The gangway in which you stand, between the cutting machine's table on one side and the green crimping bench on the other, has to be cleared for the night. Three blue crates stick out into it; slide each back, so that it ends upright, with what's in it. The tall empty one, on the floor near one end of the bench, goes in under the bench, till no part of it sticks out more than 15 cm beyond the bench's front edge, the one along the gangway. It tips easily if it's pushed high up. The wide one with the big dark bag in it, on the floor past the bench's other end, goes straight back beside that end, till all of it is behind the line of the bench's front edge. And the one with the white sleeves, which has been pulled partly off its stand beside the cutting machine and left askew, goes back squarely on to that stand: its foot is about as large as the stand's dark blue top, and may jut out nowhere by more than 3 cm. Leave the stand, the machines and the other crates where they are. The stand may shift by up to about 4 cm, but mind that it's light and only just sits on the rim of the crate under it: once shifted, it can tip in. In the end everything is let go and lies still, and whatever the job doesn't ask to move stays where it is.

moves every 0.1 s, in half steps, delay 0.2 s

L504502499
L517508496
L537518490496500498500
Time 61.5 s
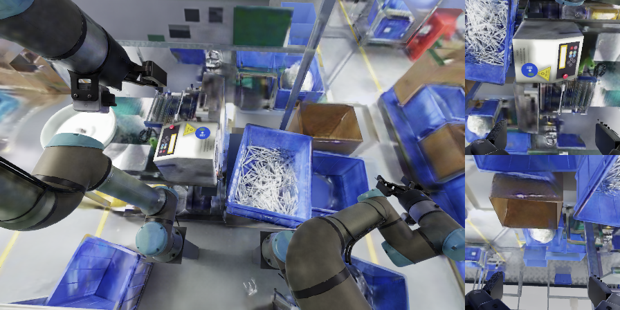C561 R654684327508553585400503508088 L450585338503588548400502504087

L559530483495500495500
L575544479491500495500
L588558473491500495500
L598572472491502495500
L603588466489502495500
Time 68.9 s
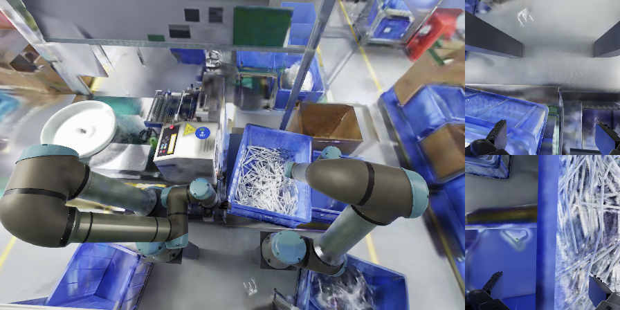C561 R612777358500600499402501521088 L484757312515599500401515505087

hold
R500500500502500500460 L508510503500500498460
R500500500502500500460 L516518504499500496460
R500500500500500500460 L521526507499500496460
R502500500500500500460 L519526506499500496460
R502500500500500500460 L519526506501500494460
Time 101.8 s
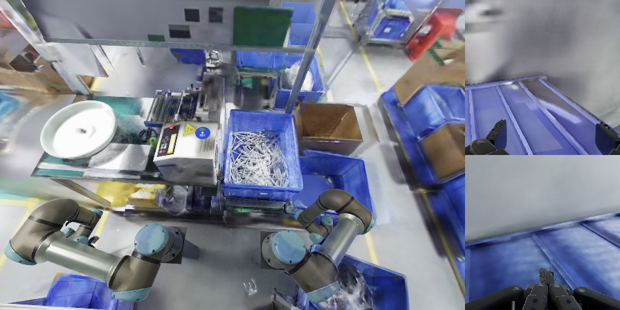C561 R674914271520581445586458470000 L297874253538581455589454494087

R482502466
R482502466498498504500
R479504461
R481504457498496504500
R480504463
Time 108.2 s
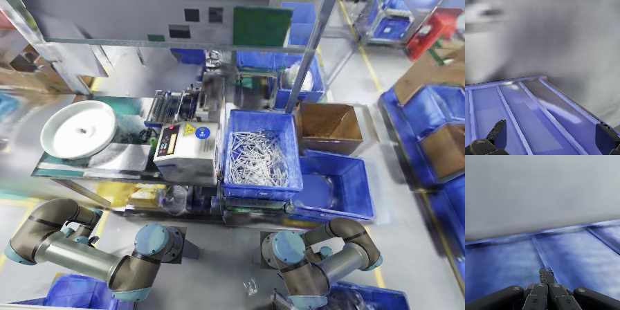C561 R663917230520585451594469486000 L297874253538581455589454494087

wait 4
R500500496
R499500490
R500502484500498502500
R498504482
R498506482
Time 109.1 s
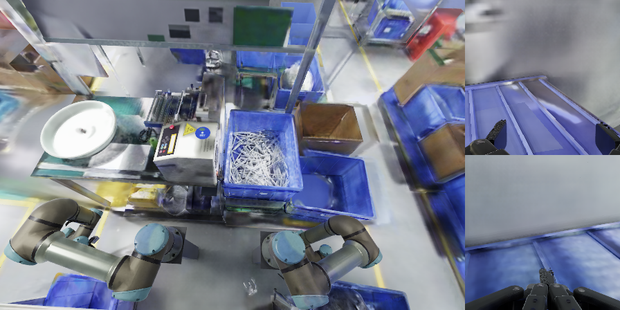C561 R663917231520585451594469485000 L297874253538581455589454494087

R496504481
R496504479500498502500
R493502475
R491502473
R494502465500496504500
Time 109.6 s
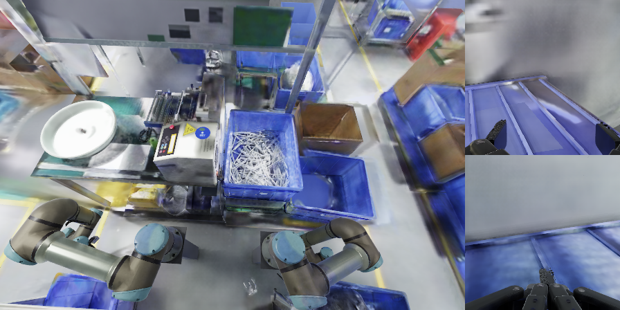C561 R664917229520585451594469486000 L297874253538581455589454494087

R490502467
R494504453
R500500500500500500500
R500500500
R498498520
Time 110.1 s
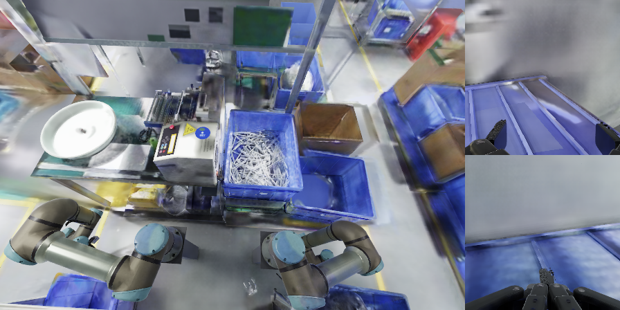C561 R664917224520586452595471488000 L297874253538581455589454494087

R500498516
R499500508
hold
hold
hold
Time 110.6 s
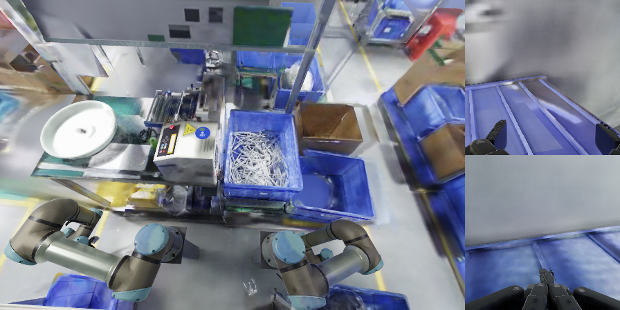C561 R663917227520585452595471488000 L297874253538581455589454494087

R500500496500500504500
R501502494499500508500
R501502488499500512500
R499502488499500512500
R500500486498500514500
R498502486498500516500
R500502484498500516500
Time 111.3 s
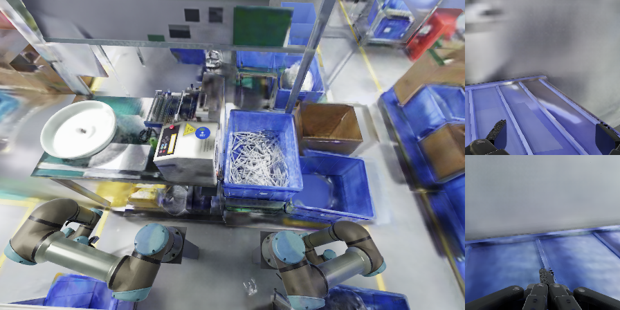C561 R663917225513586451597479488000 L297874253538581455589454494087

R498502482498500516500
R497500477496500514500
R495500471496500518500
R493498475495500511500
R497500461496498520500
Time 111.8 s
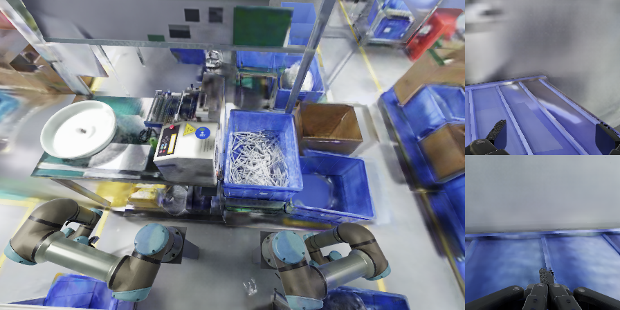C561 R663918224505587451598487488000 L297874253538581455589454494087

R497500475497498512500
R499500460496498520500
R497498477497500510500
R499500462496498516500
R497498475497500508500
